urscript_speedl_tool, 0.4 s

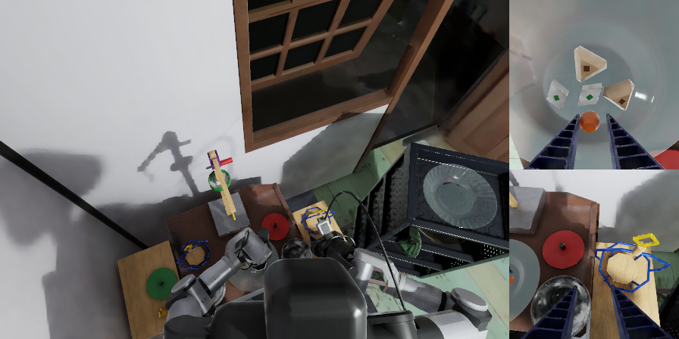R 217 1148 312, -32 71 63, 89 0 46, 41. L -9 1322 252, 0 100 1, -39 -1 92, 33. Camera 1342, -1 89 46, 100 1 0

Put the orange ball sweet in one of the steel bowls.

speedl(in_tool([0.000, 0.000, 0.000, 0.00, 0.00, 0.00]), a=5) # right
rq_move(152) # right
speedl(in_tool([-0.001, 0.000, 0.002, 0.00, 0.00, 0.00]), a=5) # left
rq_move(227) # left
